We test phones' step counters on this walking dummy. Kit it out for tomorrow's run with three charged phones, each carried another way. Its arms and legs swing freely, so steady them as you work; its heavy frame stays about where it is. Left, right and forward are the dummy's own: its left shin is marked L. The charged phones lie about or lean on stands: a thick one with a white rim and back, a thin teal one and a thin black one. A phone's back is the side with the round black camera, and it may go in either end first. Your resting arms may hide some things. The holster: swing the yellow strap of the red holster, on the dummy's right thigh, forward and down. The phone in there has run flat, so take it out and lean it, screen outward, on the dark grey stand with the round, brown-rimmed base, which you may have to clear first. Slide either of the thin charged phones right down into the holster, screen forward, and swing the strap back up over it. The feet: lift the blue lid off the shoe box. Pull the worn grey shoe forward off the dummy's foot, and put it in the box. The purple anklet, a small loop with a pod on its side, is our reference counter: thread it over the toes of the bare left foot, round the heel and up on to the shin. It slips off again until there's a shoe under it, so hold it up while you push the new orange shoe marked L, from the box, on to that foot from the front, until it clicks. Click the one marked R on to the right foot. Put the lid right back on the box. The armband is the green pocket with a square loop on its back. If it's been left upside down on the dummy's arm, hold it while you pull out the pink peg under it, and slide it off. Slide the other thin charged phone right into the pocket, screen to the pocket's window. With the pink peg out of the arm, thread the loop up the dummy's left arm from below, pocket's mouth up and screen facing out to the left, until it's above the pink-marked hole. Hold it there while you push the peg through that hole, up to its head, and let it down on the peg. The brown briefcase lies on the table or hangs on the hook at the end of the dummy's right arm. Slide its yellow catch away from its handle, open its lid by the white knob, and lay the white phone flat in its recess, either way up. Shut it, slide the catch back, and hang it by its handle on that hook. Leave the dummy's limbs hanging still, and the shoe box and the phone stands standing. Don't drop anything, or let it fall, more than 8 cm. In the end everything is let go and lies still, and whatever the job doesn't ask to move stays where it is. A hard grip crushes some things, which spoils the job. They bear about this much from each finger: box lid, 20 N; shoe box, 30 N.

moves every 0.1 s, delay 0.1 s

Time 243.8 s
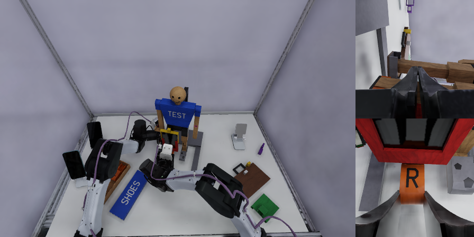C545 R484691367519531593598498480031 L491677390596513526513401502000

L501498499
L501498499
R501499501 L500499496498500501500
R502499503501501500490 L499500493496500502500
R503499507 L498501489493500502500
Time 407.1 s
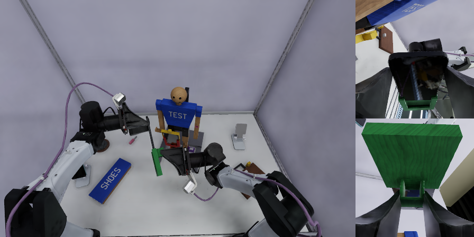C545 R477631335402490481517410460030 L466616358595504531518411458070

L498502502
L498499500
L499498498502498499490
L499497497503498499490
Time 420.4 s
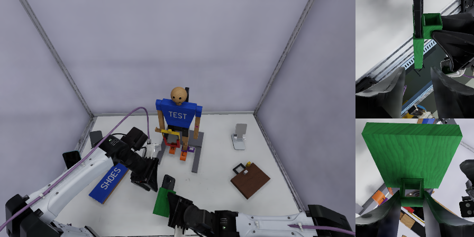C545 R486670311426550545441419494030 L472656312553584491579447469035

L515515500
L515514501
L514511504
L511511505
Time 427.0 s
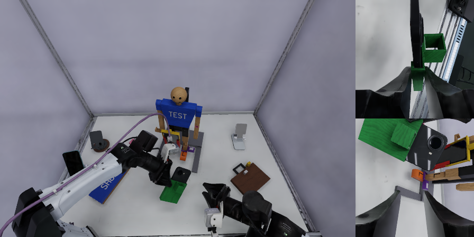C545 R518655313416530545505421561034 L488659319575566493533453418016

R498503498475500518500 L510495506518521485490
R498500499475500519500 L511495506518522485490
R497498499476500520500 L511496508518522484490
R497499499476500520500 L512495509518522484490
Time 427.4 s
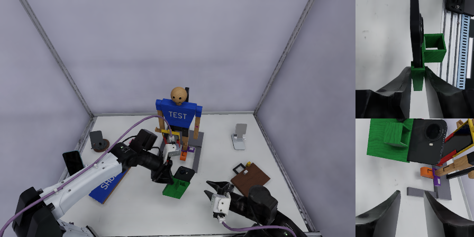C545 R521654315415525546522437574034 L491657320581558489513465407016

R497500500476500520500 L513492510519522483490
R498501501475500520500 L514489509519522482490
R498501502475500520500 L514486509520522482490
R498500501477499518500 L514485509520522481490
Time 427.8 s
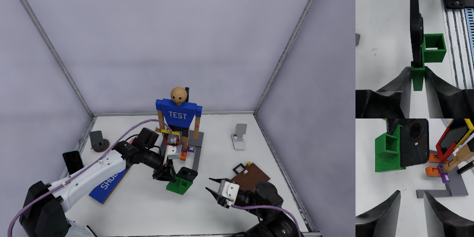C545 R523652318414518548538458582034 L493657323584552482492479403016

R497501499480498516500 L512486509519521482490
R495502497485497511500 L509490506514516486490
R494504496489496507500 L507492503511515487490
R494506495492496504500 L505493501510515489490
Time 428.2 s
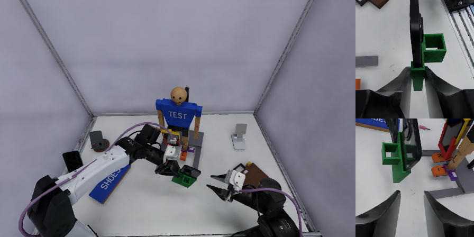C545 R523650319414513549545476586034 L497655326586545476475498403016

R495507497494496502500 L505493501509515489490
R496508497495497502500 L505493501509515489490
R496508498496497501500 L504494499509515489490
R497508498496497501500 L502495497505512491490
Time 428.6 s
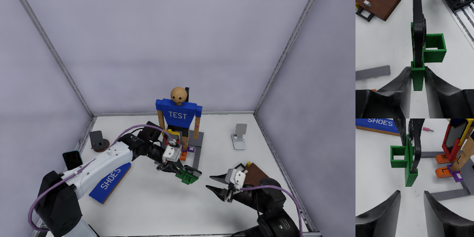C545 R523650318413513547544480587034 L499653328586541471464512408016

R498505499497498500500 L500497496502508493490
R499502499 L498498495499505495490
L497498495498504497490
L497499495497503497490
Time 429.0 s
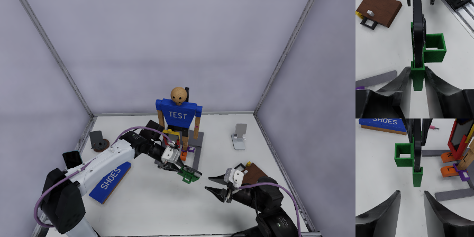C545 R522652318412514544542483589034 L500653329586540468458519411016

L497499495496503497490
L498499496496502498490
L499500497497502499490
L500501497
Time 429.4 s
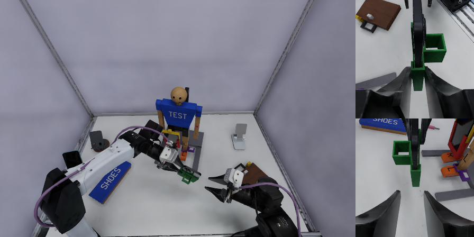C545 R522652317411514544542483589034 L500652328586537466457518412016

hold
hold
L500498500
hold
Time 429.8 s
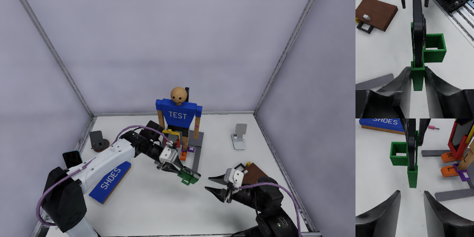C545 R522652317411514544542483589034 L500653328586537464456517412016

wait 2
R492504505501500501500
R485507509502501501500
R481509511503501502500
R482507514502502502500
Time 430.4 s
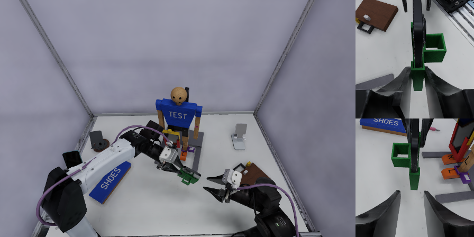C545 R519653317411514543540482590034 L500652328586536464456517412016

R487500517503504502500
R490495516503505502500
R491494513503504502500
R493494509503503503500
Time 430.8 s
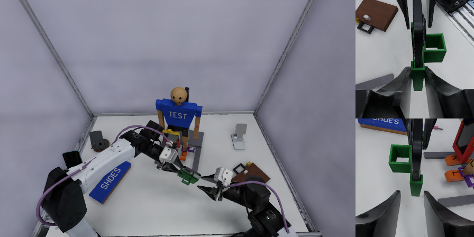C545 R515656320411515543541483590034 L500652328586536464456517412016

R494494509503503503500
R493495508503502502500
R490497507
R492498506
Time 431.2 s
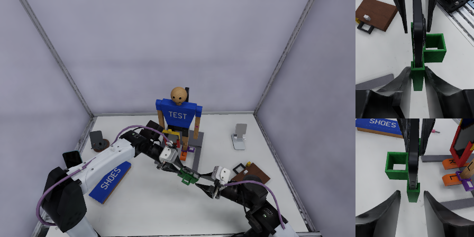C545 R513655322411513544542481589034 L500652328586536464456517412016

R495496506
R497494505502502502500
R498494503502501503500
R498493502502501503500
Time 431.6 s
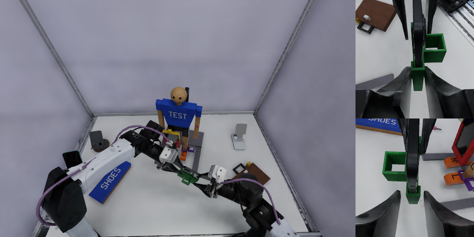C545 R511657323412515545542482589034 L500652328586536464456517412016

R498494502
R498497501
hold
hold
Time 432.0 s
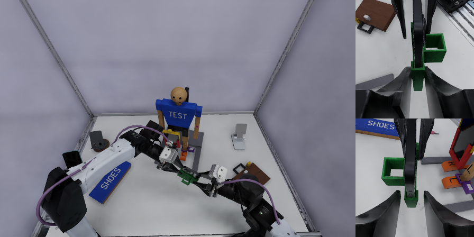C545 R511655324412512545543481588034 L500652328586536464456517412016

R500503500
R501503500
R501502500499500499466
R500502500499500499466
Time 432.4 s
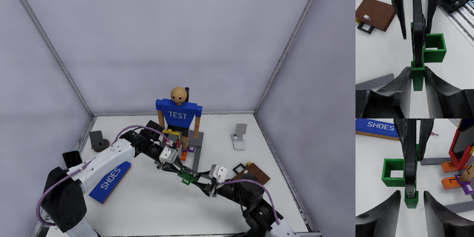C545 R511655324412511546543482588027 L500652328586536464456517412016

R500502500499500499480
R500501500500500499485
R501500500500500499485
R501500500500500499485
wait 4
L500500500500500500520
L500500500500500500520
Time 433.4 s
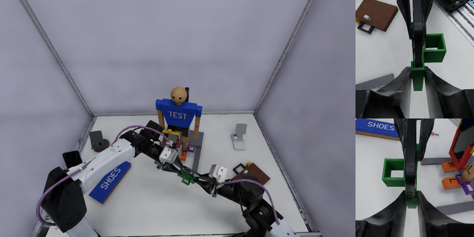C545 R511655324412511546543482588016 L500652328586536464456517412016

L500500500500500500518
R499492501504499502490
R498483502507499504490 L500504500
R497482503508500504490 L500504500
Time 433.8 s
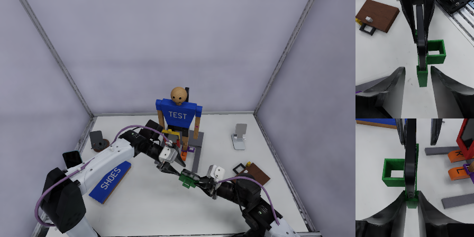C545 R511660323412519544542486589016 L500651328586536465456518412034

R497482503507500504490 L500504501
R498483503507500504490 L487500506
R499486502505500504490 L474495512
R499489502504500503490 L472495513
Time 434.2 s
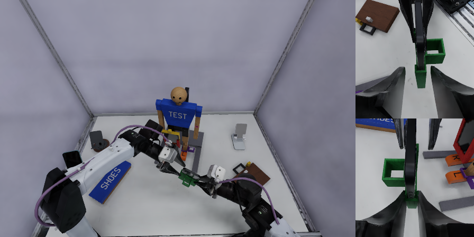C545 R511658323412515545543484589016 L498650328586536465456519412034

R499494501 L468505516496495504500
L467518514492492506500
L469522513491491507500
R500503500 L467527518491487508500
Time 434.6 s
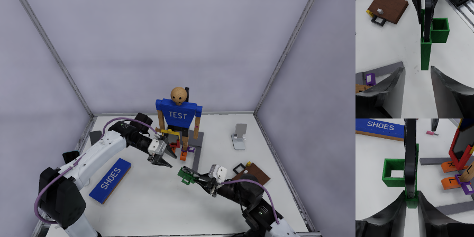C545 R511655324412511546543481588016 L489646335589536471462522410034

R500503499 L467532519490484509500
R500503499 L472531516491485509500
R500503500 L471528522493482510500
R500503500 L470525526495481510500
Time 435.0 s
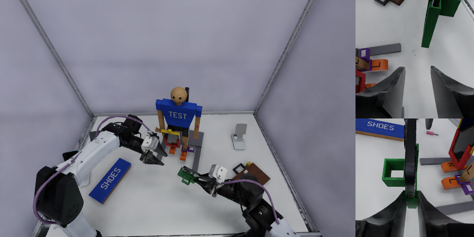C545 R511655324412511546543481588016 L481652341591538480474512404034

R500503500 L472524524495482510500
R500503499 L470527527495481511500
R500503500 L469529528494480511500
R500503500 L471528524494481510500
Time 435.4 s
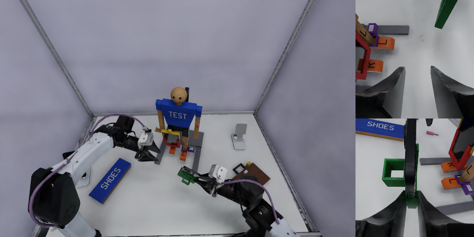C545 R511655324412511546543481588016 L473656348591542493489508401034

R500502500 L468529526494480511500
R500502499 L467529528494479511500
L470526525495481510500
L467529527495479510500
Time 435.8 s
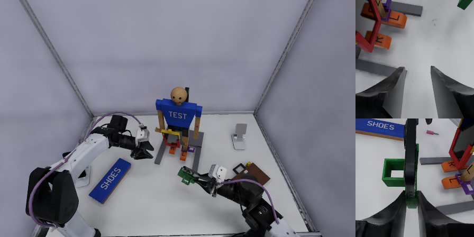C545 R511655324412512546543481588016 L465661355588547506506503400034

L466531528494478511500
L469530525494480510500
L467531528494479510500
L465535529492478510500
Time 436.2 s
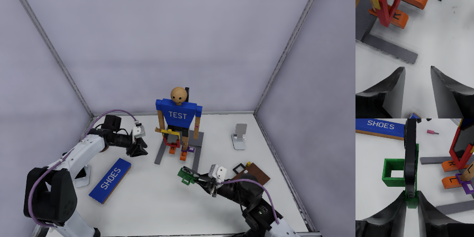C545 R511656324412512545543482588016 L457664361583552520522502403034

L468536526492480510500
L465540528491478510500
L464540529491477511500
L467536526492479510500
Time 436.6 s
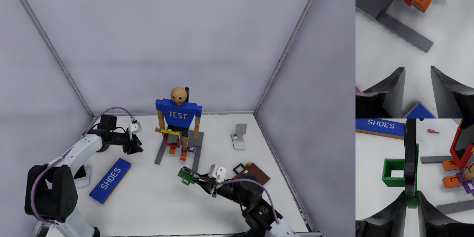C545 R511656324412513545543482588016 L449669368576557531538499407034

L464537528492478510500
L462536530492476510500
L465532529494478509500
L463530532494477510500
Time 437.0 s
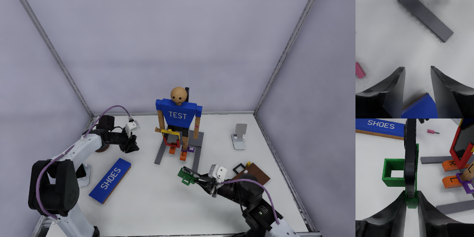C545 R511656324412512545543482588016 L441676374567564539553496416034

L461527535495476510500
L465523534497479510500
L463524533497479510500
L465523529497480509500
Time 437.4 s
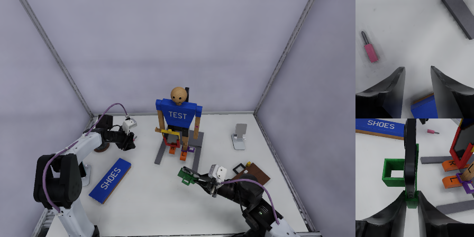C545 R511656324412512545543482588016 L433681381556569546567495426034

L467522528497481509500
L469520525497482508500
L476516519498486507500
L478515517499487506500
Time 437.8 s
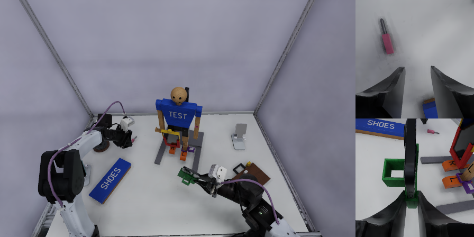C545 R511656324412512545543482588016 L427685386546573550576496435034

L480514516499488506500
L480514516499489506500
L479514516499489506500
L480514515499490506500
